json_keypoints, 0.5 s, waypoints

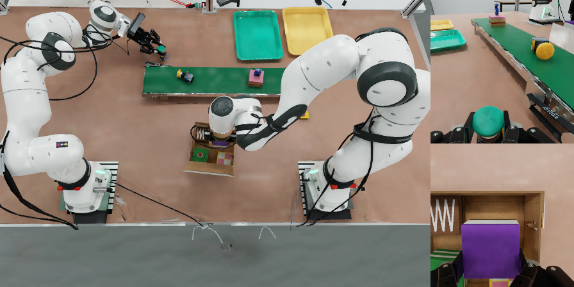R 140 -54 87, 3 -2 -100, -12 -99 2, 67. L 652 243 67, -32 -83 -45, -93 36 1, 40. Camera -224 -12 1124, 33 -2 -95, -1 -100 1
{"right": {"points": [137.0, -51.0, 206.9, 145.4, -10.4, 86.2, 135.3, -96.8, 87.8]}, "left": {"points": [690.8, 342.5, 121.2, 624.1, 253.4, 67.3, 679.8, 232.1, 66.7]}}

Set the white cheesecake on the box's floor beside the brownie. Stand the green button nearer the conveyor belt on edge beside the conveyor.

{"right": {"points": [136.0, -37.9, 198.3, 140.2, -2.4, 78.2, 131.9, -73.9, 78.4]}, "left": {"points": [692.8, 342.6, 123.8, 633.4, 249.3, 72.0, 675.6, 233.4, 72.0]}}
